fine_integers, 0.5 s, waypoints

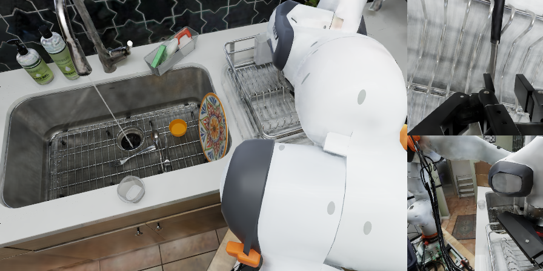R 150 -574 103, 1 1 -100, 49 87 1, 29. Camera 136 -2 748, 25 -40 -88, -86 -51 -2
14981,-57420,10335,7985,30321,136,2947

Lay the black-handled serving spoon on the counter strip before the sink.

13798,-57652,5534,8557,31216,256,3000
